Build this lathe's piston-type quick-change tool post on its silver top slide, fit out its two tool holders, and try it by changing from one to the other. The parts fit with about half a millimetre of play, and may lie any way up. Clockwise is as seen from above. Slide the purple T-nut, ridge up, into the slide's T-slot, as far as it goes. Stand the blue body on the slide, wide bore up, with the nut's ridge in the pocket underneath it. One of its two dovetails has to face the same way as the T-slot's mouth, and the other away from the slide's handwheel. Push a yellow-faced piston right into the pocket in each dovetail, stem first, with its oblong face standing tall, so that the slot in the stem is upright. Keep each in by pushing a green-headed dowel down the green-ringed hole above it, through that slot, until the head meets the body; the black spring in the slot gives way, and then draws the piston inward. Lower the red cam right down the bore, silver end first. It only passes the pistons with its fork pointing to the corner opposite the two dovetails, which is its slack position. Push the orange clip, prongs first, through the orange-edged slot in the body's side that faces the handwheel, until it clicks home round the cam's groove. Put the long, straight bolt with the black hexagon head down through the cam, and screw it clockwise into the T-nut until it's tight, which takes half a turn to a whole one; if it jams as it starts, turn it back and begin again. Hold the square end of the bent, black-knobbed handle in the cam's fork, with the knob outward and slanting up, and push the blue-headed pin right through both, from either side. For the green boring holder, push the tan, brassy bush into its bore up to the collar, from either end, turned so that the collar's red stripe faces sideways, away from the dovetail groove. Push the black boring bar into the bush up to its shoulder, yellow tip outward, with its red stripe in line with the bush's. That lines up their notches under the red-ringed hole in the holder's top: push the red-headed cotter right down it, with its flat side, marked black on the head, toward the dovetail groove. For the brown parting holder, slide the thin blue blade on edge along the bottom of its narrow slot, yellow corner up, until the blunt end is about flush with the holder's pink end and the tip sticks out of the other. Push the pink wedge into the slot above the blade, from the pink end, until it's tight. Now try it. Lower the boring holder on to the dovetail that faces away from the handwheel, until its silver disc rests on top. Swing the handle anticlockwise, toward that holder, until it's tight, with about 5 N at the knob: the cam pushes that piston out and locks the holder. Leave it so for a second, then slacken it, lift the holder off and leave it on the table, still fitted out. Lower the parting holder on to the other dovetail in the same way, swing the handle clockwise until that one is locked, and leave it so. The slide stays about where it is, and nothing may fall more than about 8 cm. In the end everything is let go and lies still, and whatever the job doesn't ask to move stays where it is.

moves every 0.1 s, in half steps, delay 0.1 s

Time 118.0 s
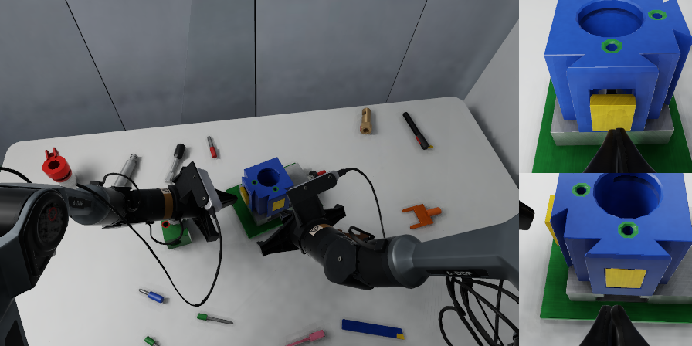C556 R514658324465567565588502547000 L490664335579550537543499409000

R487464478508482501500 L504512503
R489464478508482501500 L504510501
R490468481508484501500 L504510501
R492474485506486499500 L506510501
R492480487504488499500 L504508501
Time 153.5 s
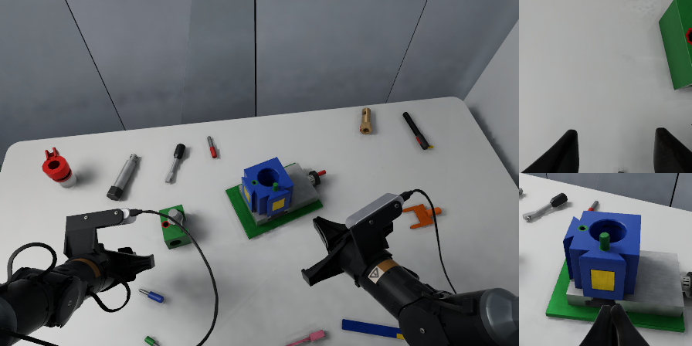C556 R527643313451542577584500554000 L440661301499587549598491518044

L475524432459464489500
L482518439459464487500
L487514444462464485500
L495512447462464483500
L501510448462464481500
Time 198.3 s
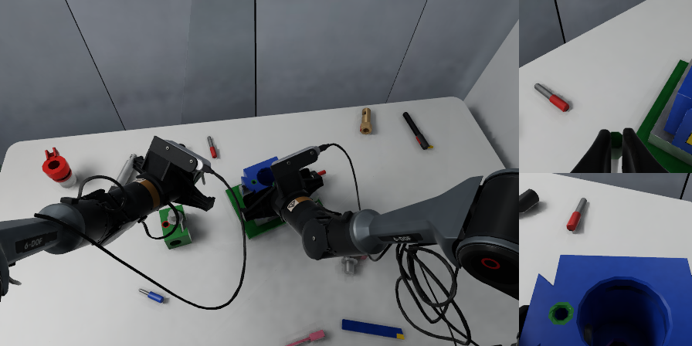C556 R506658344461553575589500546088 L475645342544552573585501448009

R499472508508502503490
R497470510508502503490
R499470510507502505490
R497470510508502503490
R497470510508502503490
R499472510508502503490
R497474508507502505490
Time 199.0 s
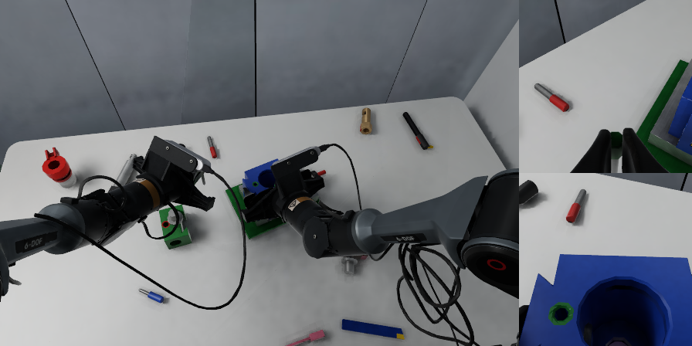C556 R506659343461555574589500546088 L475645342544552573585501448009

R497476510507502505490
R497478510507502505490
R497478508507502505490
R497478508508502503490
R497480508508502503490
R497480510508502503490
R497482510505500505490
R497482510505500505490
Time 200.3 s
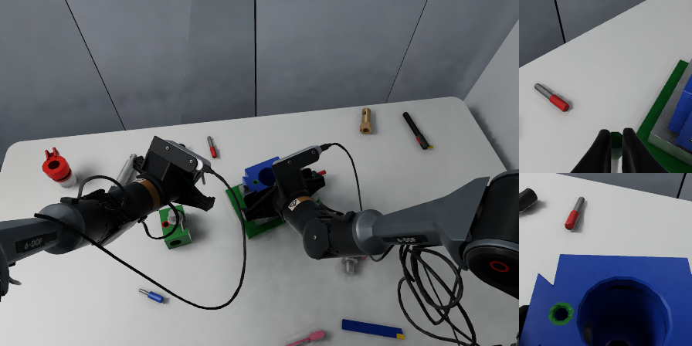C556 R506657343462553576589499546087 L475645342544552573585501448009

R498498502
hold
hold
R497500504
R499502504
R499504504
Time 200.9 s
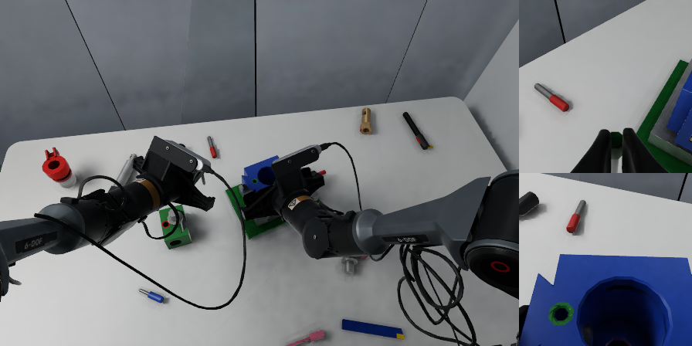C556 R506656344461552576589500546087 L475645342544552573585501448009

R499508504
R499508504
R502508502
R504512503
R504512501
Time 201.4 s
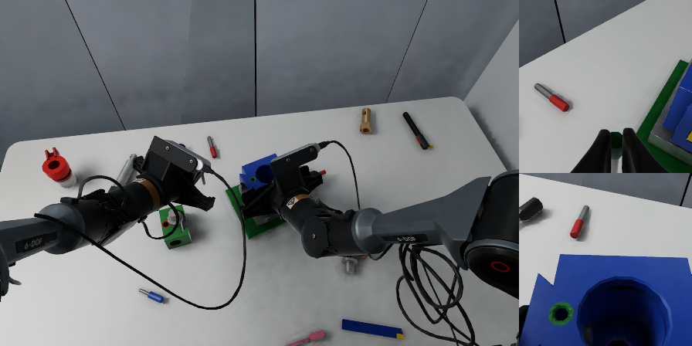C556 R505656344460551576589500546087 L475645342544552573585501448009

R504512501
R504510501
R504508501
R502504502
hold
hold
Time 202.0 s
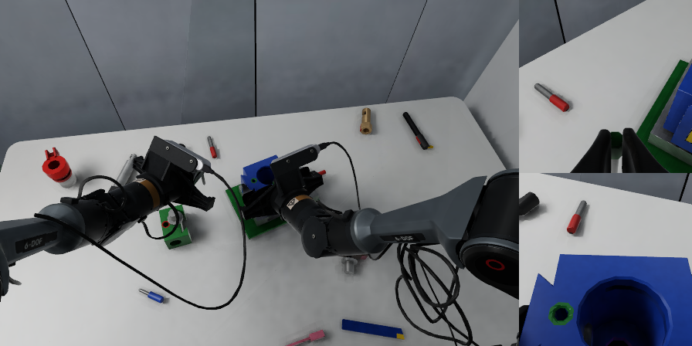C556 R506657344461552576589500546087 L475645342544552573585501448009

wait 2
R500498498
R501498496500500498490
R501504496
R500506498
R502510498
R502512498
R500510498
R501510496
R501512494
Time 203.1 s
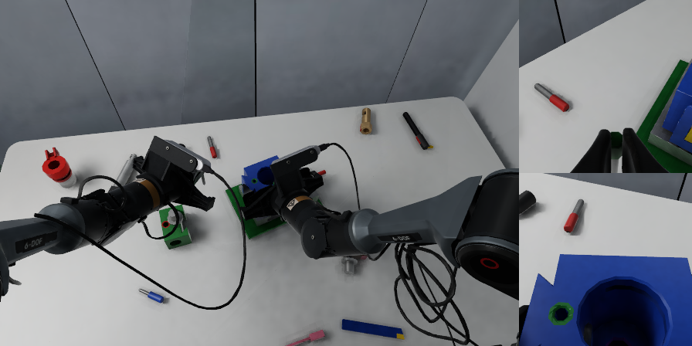C556 R506658345461552576589500545087 L475645342544552573585501448009

R501514492496498497490
R501516492494498497490
R503520490495498495490
R501520490495498495490
R501518490494498497490
R501518490494498497490
R501518490494498497490
R503520490495498495490
R503518490494498497490
R503518490494498497490
R503516490494498497490
R503516492494498497490
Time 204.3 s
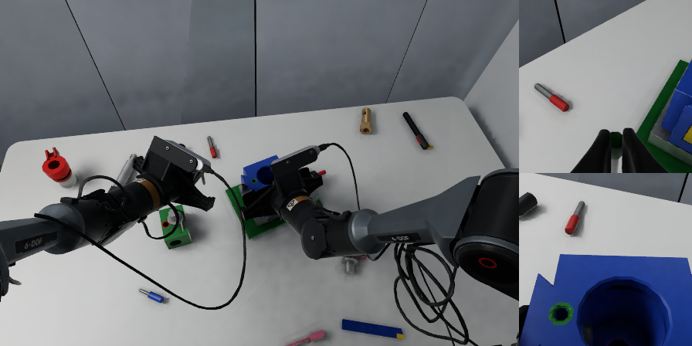C556 R505658345461551576589500546087 L475645342544552573585501448009

R503516492
R503514492
R503514492
R503514492
R503512492
R503512492
R503512494
R503510494
R503510496
R503508496
R503508496
R503508496
R503508496
R503508496
R503508496
R503506496
R502506498
R502504498
R502504498
R500504498
hold
R498490500
R498476500500502500490
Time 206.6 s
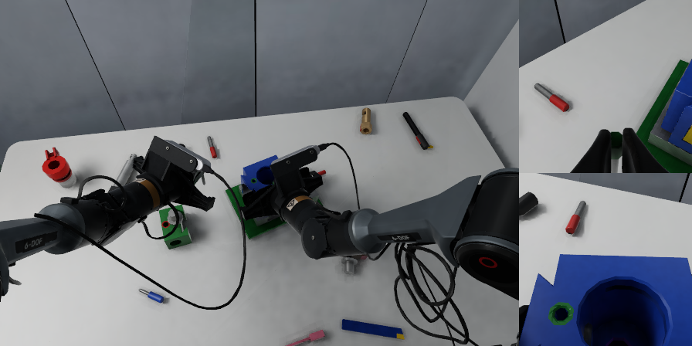C556 R505658345461552576589500546087 L475645342544552573585501448009

R498478500
R498480502
R497478506506502501490
R495478505508502503490
R495478507508502503490
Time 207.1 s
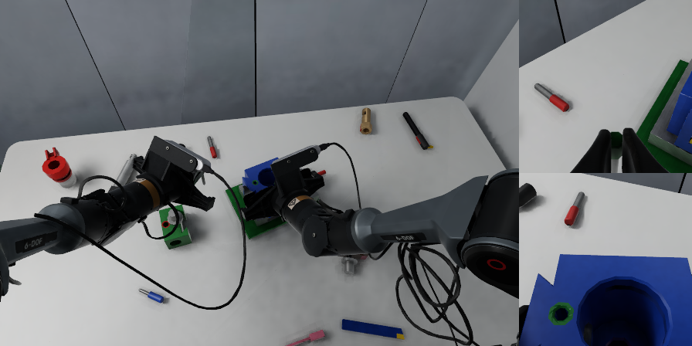C556 R506658344462555574589500546087 L475645342544552573585501448009

R495478507508500503490
R495480505506500503490
R493482505506500503490
R495482505506500503490
R495482505506500503490
R495480507506500503490
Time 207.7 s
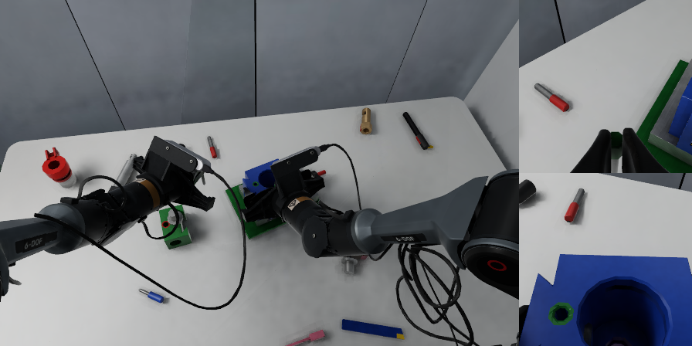C556 R506659343462555574589500546087 L475645342544552573585501448009

R495482507506500503490
R495482507506500503490
R495482507506500503490
R495484507506500503490
R497484508506500503490
R497484508
R497486508
R497486508
R497486508
R499488508
R499488506
R499490506
R499492504
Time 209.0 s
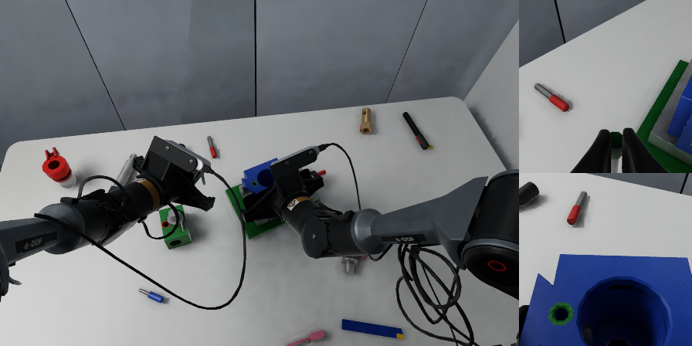C556 R506658343462554575589499546087 L475645342544552573585501448009

R499494504
R499496504
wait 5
R502500502
R503500504
R503500504
R503500504500502498490
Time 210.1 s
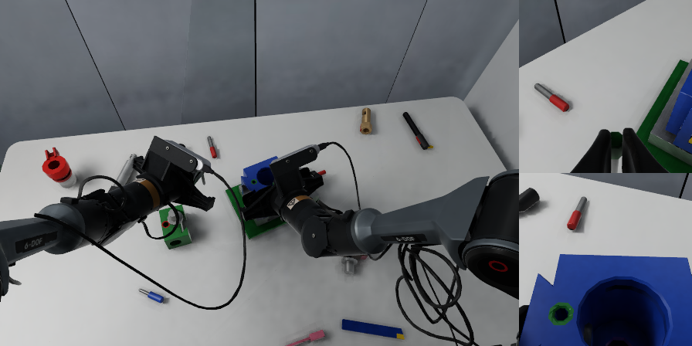C556 R506657344461554575589499546087 L475645342544552573585501448009

R501500504
hold
R502504500
R504506501
R504506501
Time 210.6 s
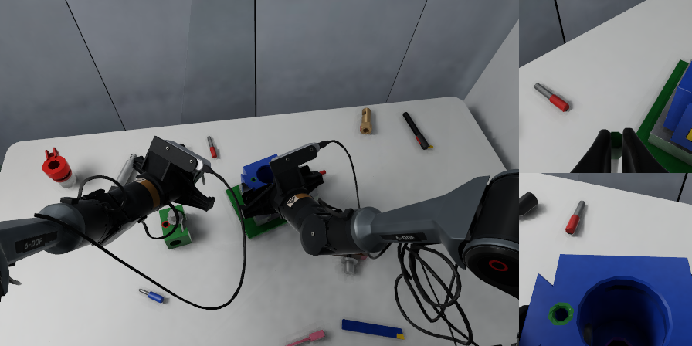C556 R506656344462553576589499545087 L475645342544552573585501448009

R502506500
R502504498
R500504498
R500504498
hold
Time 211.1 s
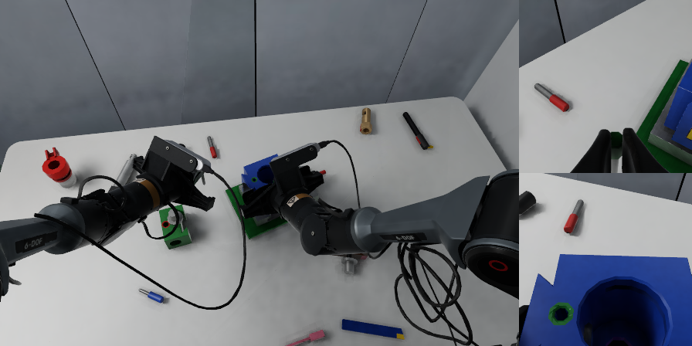C556 R506657345462553576589499545087 L475645342544552573585501448009

hold
R498502498
R497504496
R498502498
R498502498
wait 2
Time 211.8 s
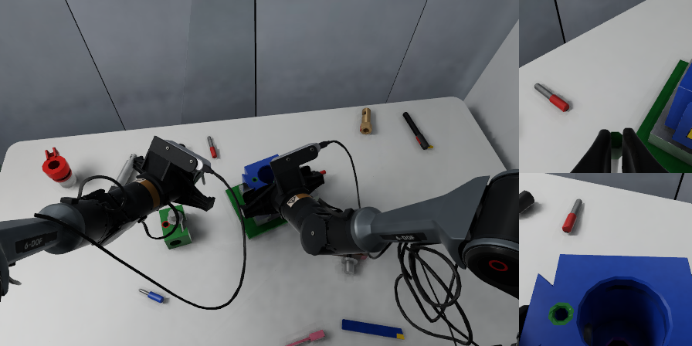C556 R506657344463554576589499545087 L475645342544552573585501448009

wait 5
R500504500
R498508500
R498510500
R500508500
R500506502
R498508500
R500512498498498500490
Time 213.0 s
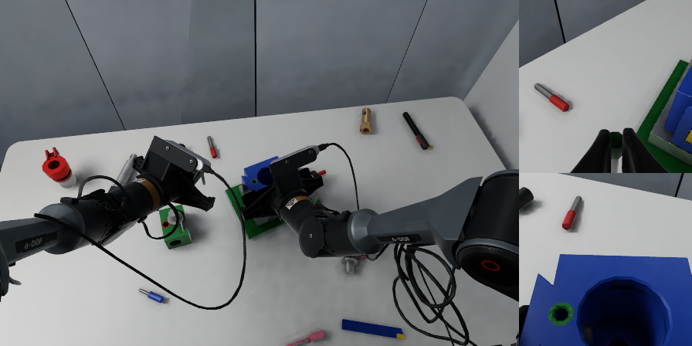C556 R506658344463553576590499544087 L475645342544552573585501448009

R501514496
R503516496
R503518494494498497490
R505518495494498497490
R505518495494498497490
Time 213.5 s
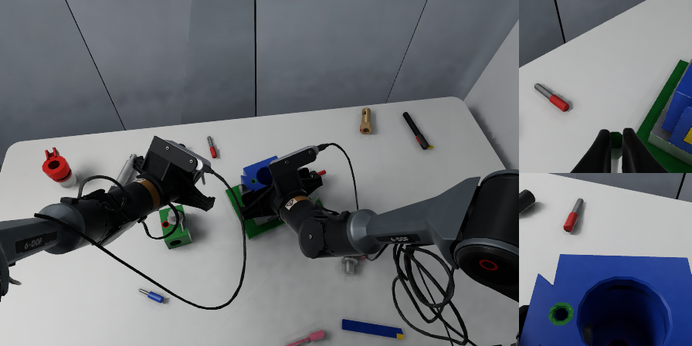C556 R505658345462553576589499545087 L475645342544552573585501448009

R503518494494498497490
R503518492494498497490
R503518492494498497490
R503518492494498497490
R503516492494498497490
R503516492
R503516492
R503514494
R503514494
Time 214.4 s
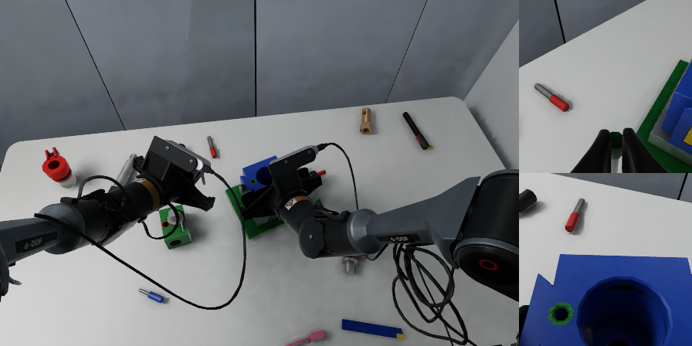C556 R505658344462553576589499545087 L475645342544552573585501448009

R503514494
R503514494
R503512494
R503512494
R503510494
R503510496
R503508496
R503508496
R503508496
R503508496
R503508496
R501506496
R503506496
R502506498
R502506498
R502506498
R500506498
R500506498
R500506498
R502504498
R500504498
R500504498
R500504498
R502504498
R502496498
R502486498502500502490
R502480498
R502474500
R502474502
R501476504
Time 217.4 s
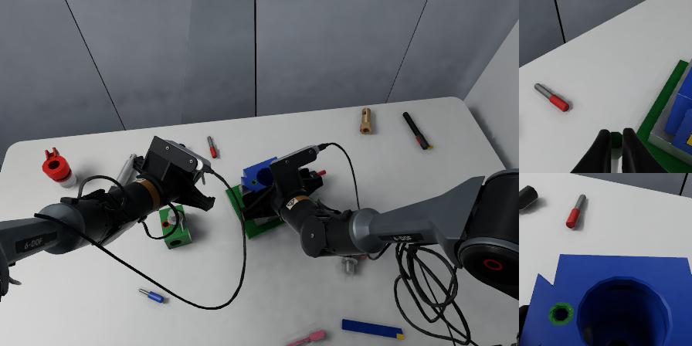C556 R506658344462554575589500546087 L475645342544552573585501448009

R501476506506502503490
R501476506506502503490
R501476506506502503490
R501476506506502503490
R499476508508502503490
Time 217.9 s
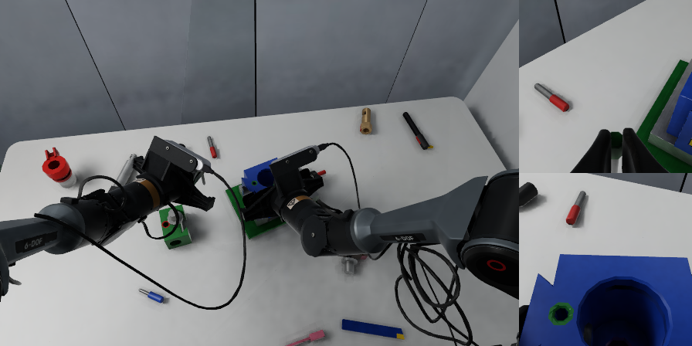C556 R506658343462556574589500546087 L475645342544552573585501448009

R497476510508500503490
R497476510508500503490
R497478510508502503490
R497480510506502503490
R497480510506500503490
R497480510506500503490
R497482508506500503490
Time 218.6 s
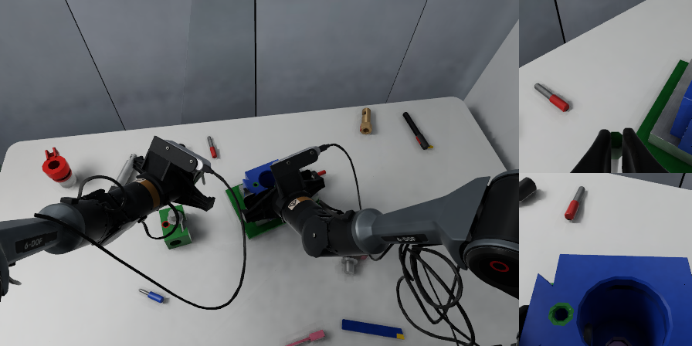C556 R506659343462556574589500546087 L475645342544552573585501448009

R495482507506500503490
R495482507505500505490
R495484507505500505490
R495484507505502505490
R495484505
R497486506
R499488508
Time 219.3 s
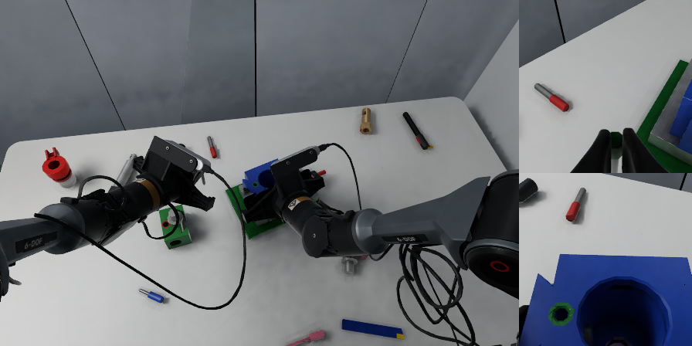C556 R506658343462555574589499546087 L475645342544552573585501448009

R497490506
R497494504
R498496502
R498496502
R498496502
hold
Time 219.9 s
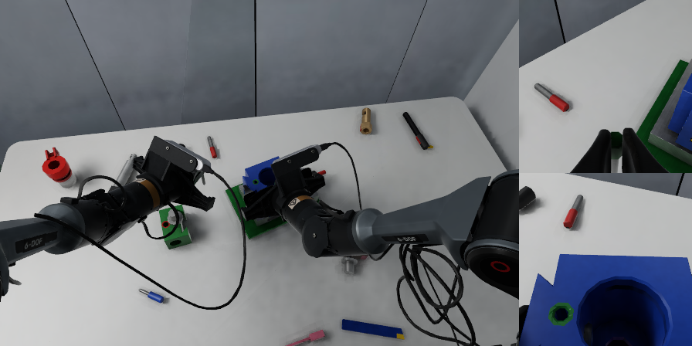C556 R506657344462554575589500545087 L475645342544552573585501448009

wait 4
R500502500
R498504502
R497504504
R497506504
R499508504
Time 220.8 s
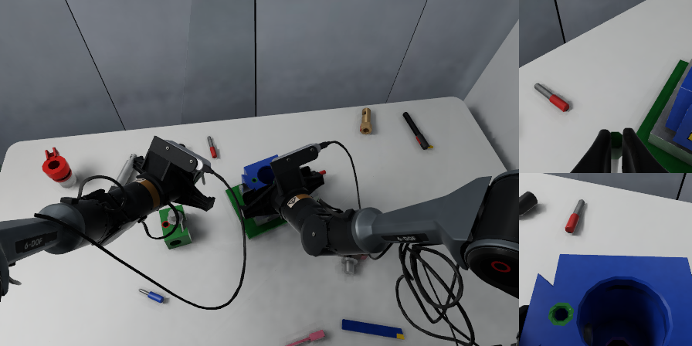C556 R506656344462553576589500545087 L475645342544552573585501448009

R500510500
R500510500
R500510500
R502510500
R500510498
R500508498
R500506498
hold
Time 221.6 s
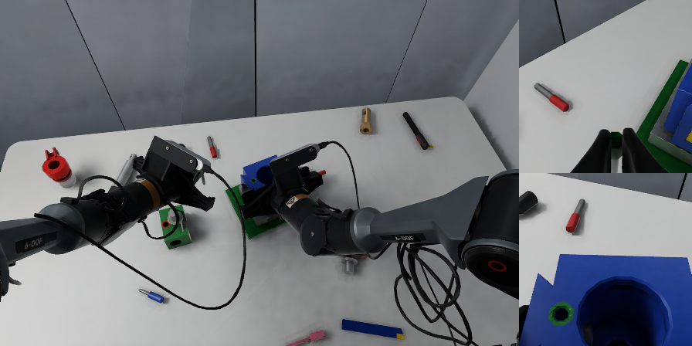C556 R505657344462553575589500545087 L475645342544552573585501448009

hold
hold
hold
R502498500
R504498501
R504498501
hold
R504498501
R504498501
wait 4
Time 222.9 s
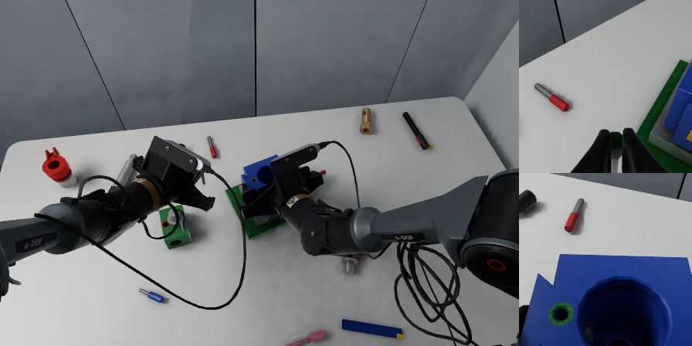C556 R506657344462553575589500545087 L475645342544552573585501448009

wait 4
R498500498
R497500496
R499504496
R499510496498500498490
R500512498
R500514498
R500516498
R498518498
R500520498
R501518496
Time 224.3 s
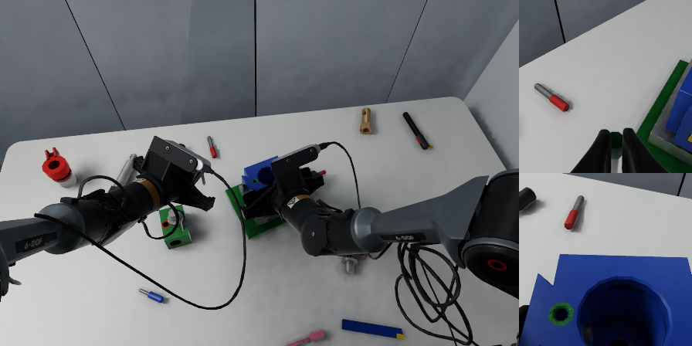C556 R506658344462554575589500545087 L475645342544552573585501448009

R501516496
R501518496498500498490
R502518498
R502518498
R501518496
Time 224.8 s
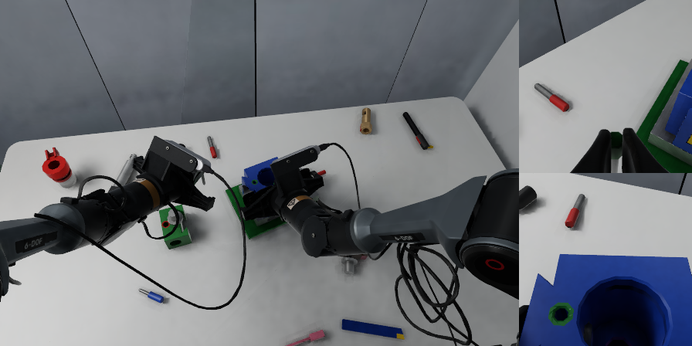C556 R506658344462554575589500545087 L475645342544552573585501448009

R501518496
R501518496
R503516496
R503516496
R503516496
R503516496
R503514496
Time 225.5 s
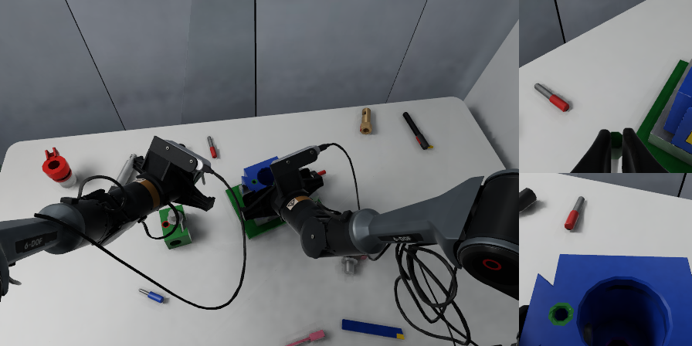C556 R506658344462553576589500545087 L475645342544552573585501448009

R501514496
R501514496
R501512496
R503512494
R503512494
R501512494
R503512494
R503510496
R503510496
R501510496
R501510494
R501508496
R503508496
R503508496
R503508496
R501508496
R501508496
R502506498
R502506498
R502506498
R502506498
R502506498
R502506498
R502506498
R502506498
R500506498
R500496498
R500486498502500500490
R500480500
R502474500
R502476500
R502476500
R500476502
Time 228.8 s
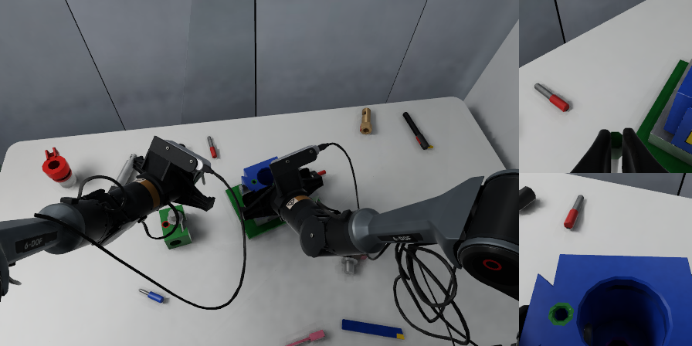C556 R506658344462554575589500545087 L475645342544552573585501448009

R500478502
R500478502
R500478502
R499480504
R499480506506500503490
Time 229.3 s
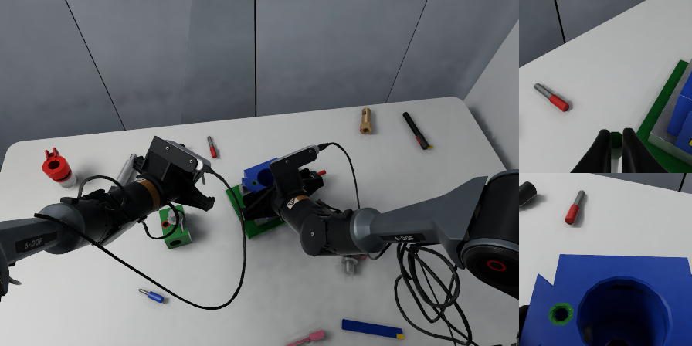C556 R506658343462556574589500546087 L475645342544552573585501448009

R497478508508502503490
R497478508508502503490
R497480508508502503490
R497480508508500503490
R497482508508500503490
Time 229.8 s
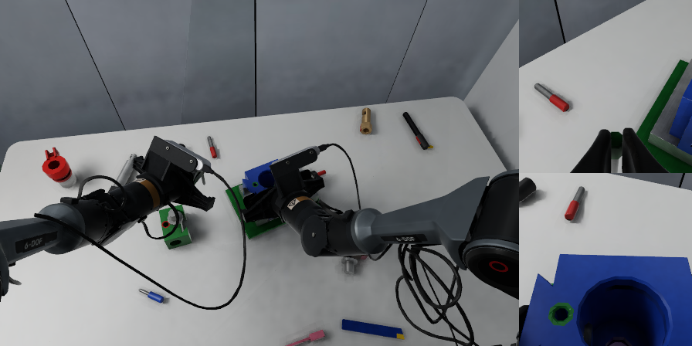C556 R506659343463556574589499546087 L475645342544552573585501448009

R497482508505502505490
R497482510505500505490
R495484507505500505490
R495486505
R497490506
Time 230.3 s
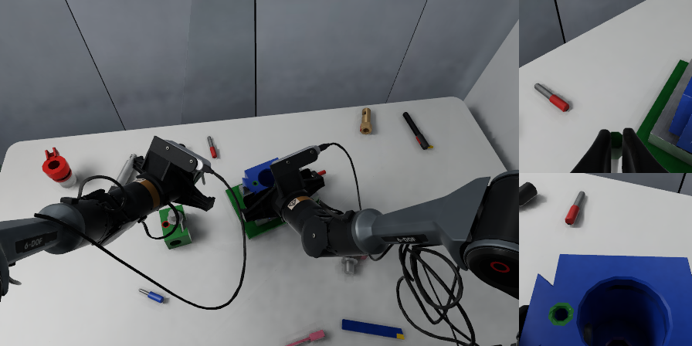C556 R506658343462555575589499546087 L475645342544552573585501448009

R499494504
hold
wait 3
R500500502
R499502504
R499504506
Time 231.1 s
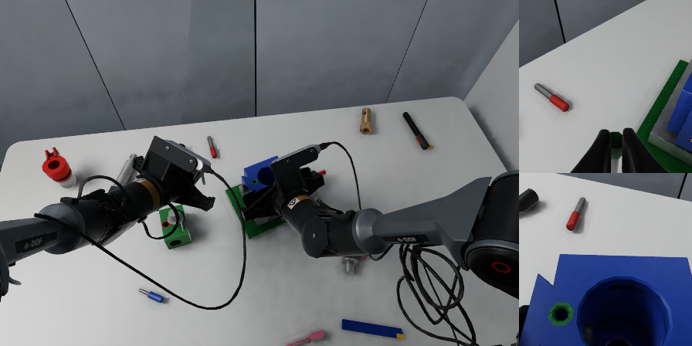C556 R506657343462553575589499546087 L475645342544552573585501448009

R499504508
R499504506
R501506504
R502508502
R502508502
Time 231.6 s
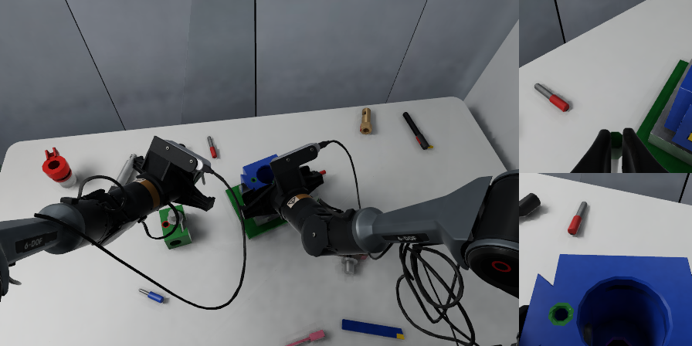C556 R505656344461553575589500546087 L475645342544552573585501448009

R502508502
R502508502
R502508502
R502506500
hold
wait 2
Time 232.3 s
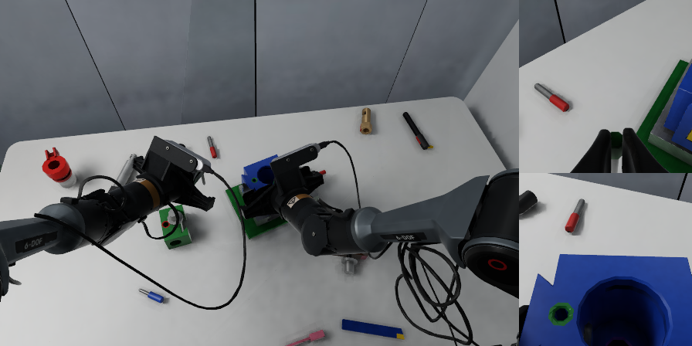C556 R506657344461553575589500546087 L475645342544552573585501448009

R501500496
R501500494
R501506494
R501510494498500498490
R501512496
R503512496
R502510498
R502510498
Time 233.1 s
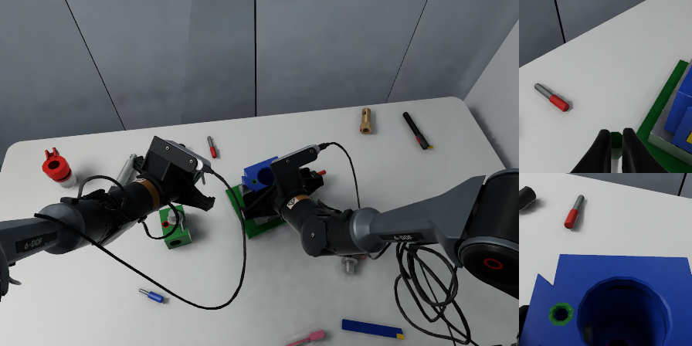C556 R506658344462554575589500545087 L475645342544552573585501448009

R503512496
R503514494
R503516492
R505518493497500496490
R505518491495500495490
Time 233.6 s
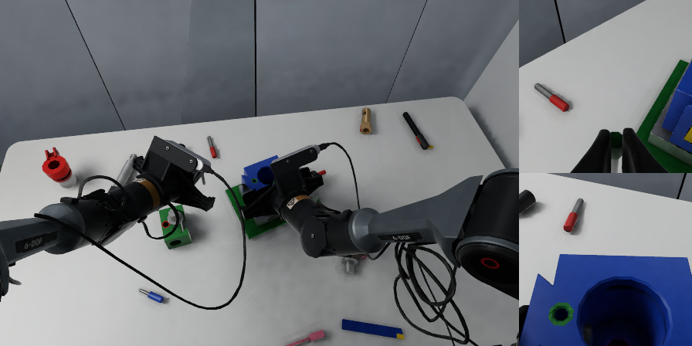C556 R506658345462553576589500545087 L475645342544552573585501448009

R503518490495500495490
R503518490495500495490
R503518490495500495490
R503518490495500495490
R503518490
R503516492
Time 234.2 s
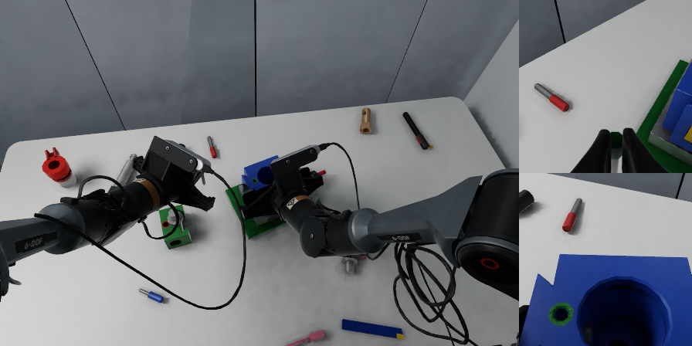C556 R506658345462553576589499545087 L475645342544552573585501448009

R503516492
R503516492
R503514492
R503514492
R503514492
R503514494
R503512494
R503512494
R503512494
R503510494
R503510494
R503510494
R503508496
R503508496
R503506496
R503506496
R502506498
R502506498
R500506498
R502506498
R502506498
R500504498
R500504498
hold
R500504498
hold
R498496498
R498490498
R499486496
R499482496
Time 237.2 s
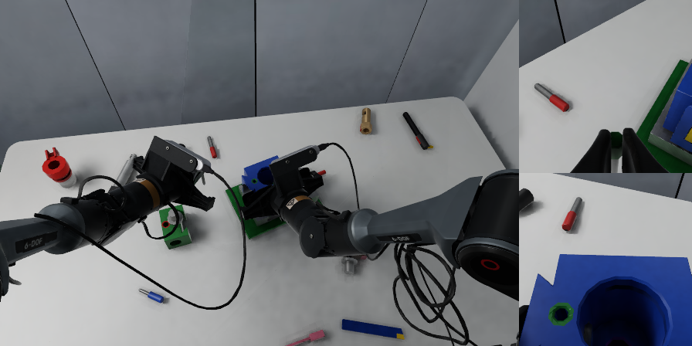C556 R506658344463553576589499545087 L475645342544552573585501448009

R498484498
R498484500
R498482502
R496482501
R498482502
R498482502
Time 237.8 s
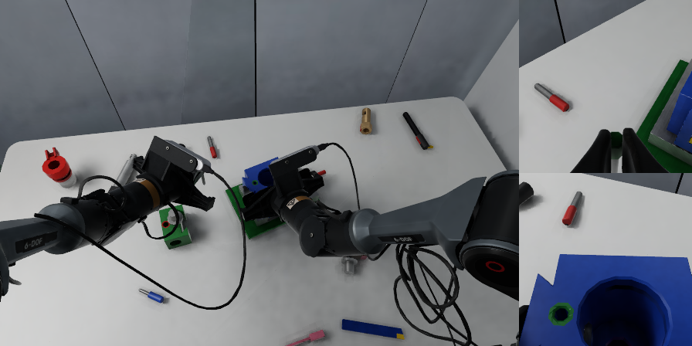C556 R506658344463555575589498545087 L475645342544552573585501448009

R496482503
R495480505505500505490
R495482507505498505490
R495484505
R495484507
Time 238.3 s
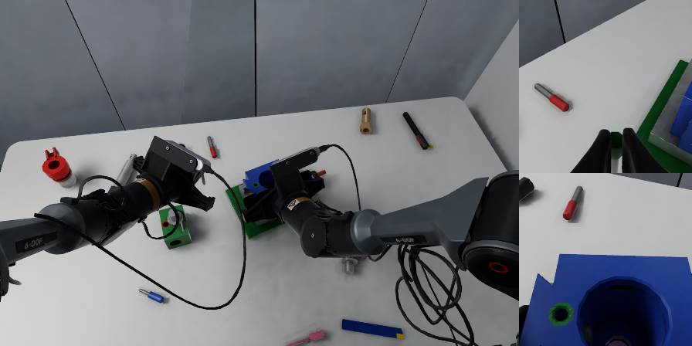C556 R507659343463556574589499545087 L475645342544552573585501448009

R495484507
R495486507
R495486507
R497486506
R497488508
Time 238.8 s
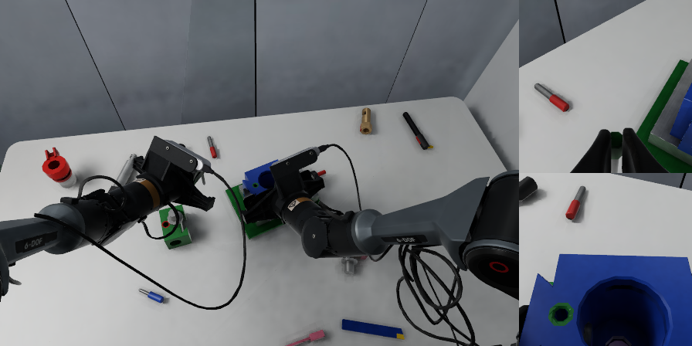C556 R506659342462556574589499546087 L475645342544552573585501448009

R497488506
R499488506
R499488506
R497490506
R497490506
R499490506
R499490506
R497490504
R497492504
R497492504
R499492504
R499492504
R499492504
R499492504
R499494504
R499494504
R500496502
hold
